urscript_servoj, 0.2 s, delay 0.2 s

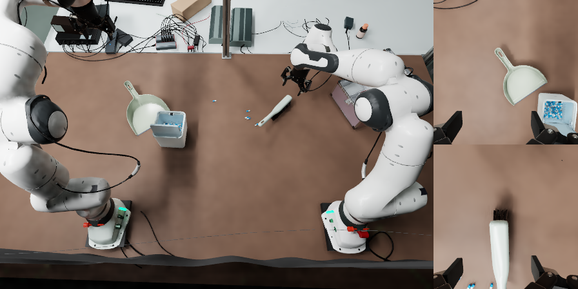R joints 10 29 5 -99 9 122 53, 608 -331 146, -14 13 -98, -67 -74 0, 90. L joints 5 5 -11 -83 4 90 -5, 589 501 494, 5 5 -100, -1 -100 -5, 90. Camera -215 9 1233, 43 3 -90, 2 -100 -2
servoj([0.1673, 0.5111, 0.0857, -1.7261, 0.1532, 2.1232, 0.9165]) # right
rq_move(1) # right
servoj([0.0930, 0.0794, -0.1973, -1.4479, 0.0762, 1.5755, -0.0876]) # left
rq_move(0) # left

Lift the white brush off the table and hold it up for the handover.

servoj([0.1773, 0.5706, 0.0897, -1.7552, 0.1574, 2.2125, 0.9150]) # right
